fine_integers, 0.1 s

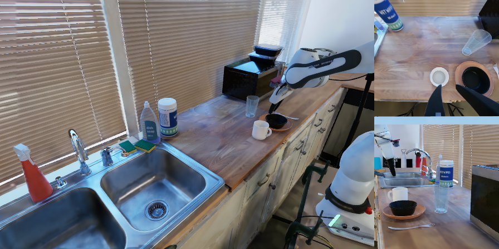R 374 -258 373, 27 -3 -96, -18 -98 -2, 39. Camera 200 789 878, 49 -70 -52, -82 -57 -1
37401,-25774,37260,30899,-2911,4222,3853

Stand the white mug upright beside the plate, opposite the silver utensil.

37324,-26277,37463,30755,-3128,3749,3868
